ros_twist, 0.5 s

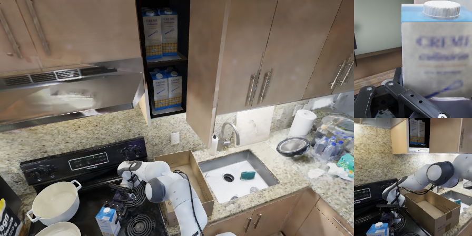R 367 433 118, -92 40 0, 40 92 0, 85. Camera -253 157 1198, 81 -15 -57, -18 -98 -1

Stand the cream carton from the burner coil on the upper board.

twist: {linear: {x: 0.001, y: 0.001, z: 0.001}, angular: {x: 0.00, y: 0.00, z: 0.01}}
gripper: {position: 0.032}
